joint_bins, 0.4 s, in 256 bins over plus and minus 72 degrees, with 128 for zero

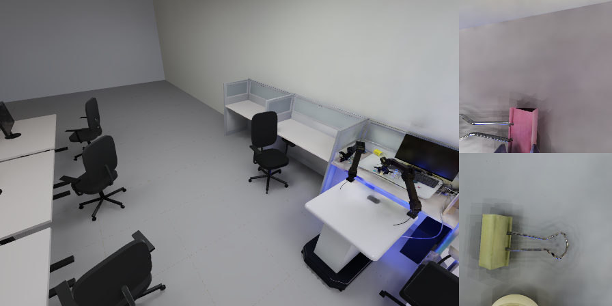R joints 59 140 128 -58 15 35, 330 147 70, 38 14 -91, 35 -94 0, 30. L joints 38 103 58 -27 -17 -43, 251 577 17, 2 41 -91, 100 -9 -2, 14. Camera -2172 -513 1573, 46 71 -54, 84 -55 0

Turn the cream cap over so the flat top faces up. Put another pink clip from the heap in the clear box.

123 97 90 151 118 131 56 117 115 136 102 128 133 0
